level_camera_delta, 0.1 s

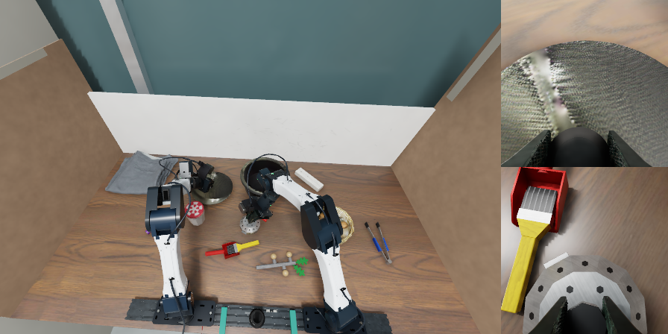R 15 794 413, -55 77 -31, -47 2 88, 21. L -189 827 640, 41 67 62, 85 -4 -52, 34. Camera 882, 2 74 67, 100 -2 0

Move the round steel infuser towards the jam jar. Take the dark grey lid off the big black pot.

R493509500499498504487 L498508500501500500486
